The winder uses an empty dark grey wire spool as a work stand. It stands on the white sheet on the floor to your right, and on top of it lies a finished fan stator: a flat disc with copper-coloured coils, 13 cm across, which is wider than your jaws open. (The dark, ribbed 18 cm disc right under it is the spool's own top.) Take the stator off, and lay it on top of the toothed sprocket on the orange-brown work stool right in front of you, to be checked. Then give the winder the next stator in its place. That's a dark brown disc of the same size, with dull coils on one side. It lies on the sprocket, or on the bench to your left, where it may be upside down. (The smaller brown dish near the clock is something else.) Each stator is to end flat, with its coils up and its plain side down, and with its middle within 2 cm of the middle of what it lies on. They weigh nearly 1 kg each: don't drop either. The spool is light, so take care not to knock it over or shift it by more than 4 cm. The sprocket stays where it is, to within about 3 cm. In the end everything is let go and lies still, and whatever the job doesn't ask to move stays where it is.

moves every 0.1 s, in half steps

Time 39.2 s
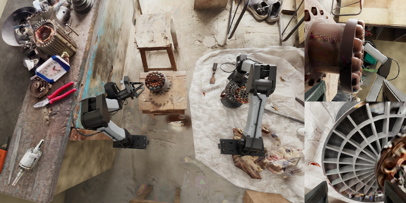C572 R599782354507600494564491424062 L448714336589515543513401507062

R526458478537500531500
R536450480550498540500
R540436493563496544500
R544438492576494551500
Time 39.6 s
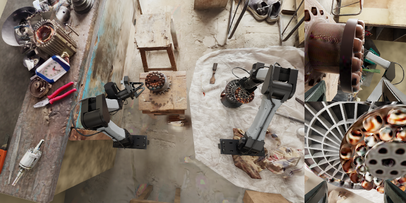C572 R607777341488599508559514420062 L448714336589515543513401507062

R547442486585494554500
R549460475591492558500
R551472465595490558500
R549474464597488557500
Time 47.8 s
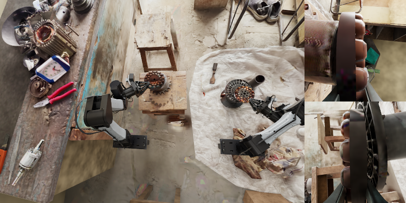C572 R620782323436516575506599485022 L456711338589516543513401511022

R520304522507508507479 L507340507533508496479
R524272535513512508479 L512310512548516495479
R517248542513508505479 L515304529548518493479
R505240542511504506490 L519302542547518490490
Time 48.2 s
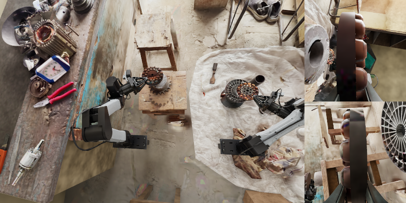C572 R618758324432523570514597481022 L456698341588516546510402515022

R472246540510500510490 L521310542541518487490
R442258536507496516490 L521316539535518486490
R402278537508490522490 L522326533535518486490
R376294542509486526490 L521332530535520486490
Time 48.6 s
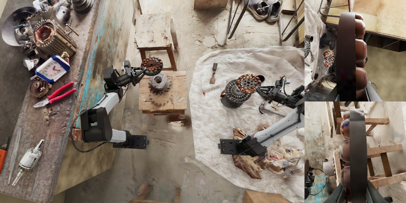C572 R608731328425529560523596482022 L457685349589512545503402520022

R359310547513484531490 L517356515538518491490
R353318548515484531490 L516380503542518495490
R354320550520482532490 L514394490545518498490
R358318555524482533490 L514398488549518501490
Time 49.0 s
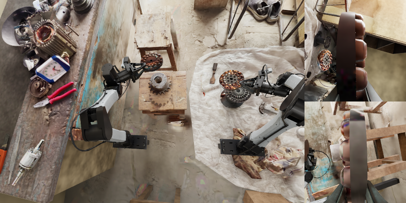C572 R582716333415532542526594480022 L458682352589510545499403525022

R359314557528480536490 L514394488553518502490
R356310555528476538490 L514392488555518502490
R350312550529472540490 L512394488553518502490
R345316547529468540490 L510406488550514503490
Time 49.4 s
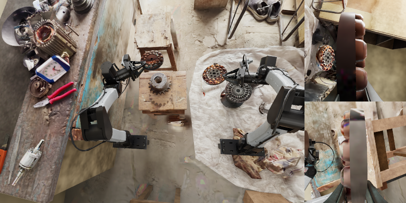C572 R558704339411533531528594479022 L459677352591507541499402520022

R348332539533466539490 L506424487544510502490
R356344532536464537490 L504444489536504503490
R363360523538466536490 L501464496528502503490
R368372520542466534490 L497480504518496501490
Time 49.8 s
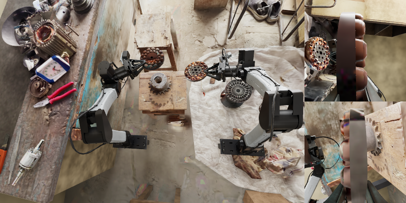C572 R534697344406528521523594476022 L460670349593502536500400506022

R368388518545466533490 L494490511512494502490
R368406518545464533490 L494498513506492501490
R366416518545466531490 L494502513502492500490
R368412520551468532490 L494504511498492500490
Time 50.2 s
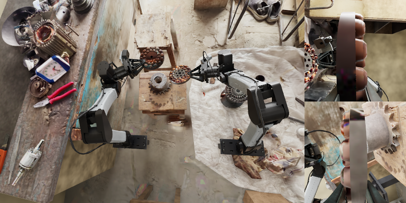C572 R513703343403524509520593469022 L460668349593501536501400501022

R365396526557468535490 L496504509498494500490
R364380532564468540490 L497506508496496499490
R373382527562470538490 L497506506
R386392513556470537490 L500506502
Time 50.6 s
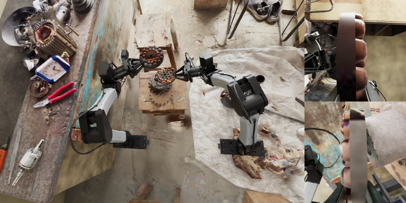C572 R492705346402518500517594471022 L460668350593501538501400501022

R431386512555478535490 L500506500
R467384514555484533490 L500506500
R491382515555488531490 L500506500
R495382513558488529490 L502506500
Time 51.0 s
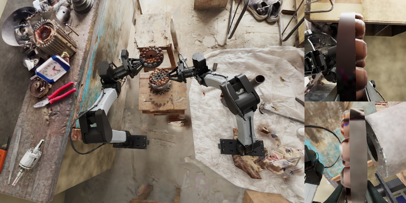C572 R486706345401516497516594469022 L460668350593501538501400501022

R495382513560488529490 L500506500
R495382513560488529490 L500506500
R495384513558488527490 L500504500
R496390509556488527490 L500504500
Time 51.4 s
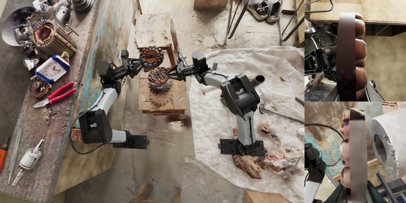C572 R485702347401513496514596474022 L460668350593501538501400501022

R499406504551490524490 L500504502
R500426500543494520490 L500504502
R500442498534496514490 L500504502
R498450502528500511490 L500504502
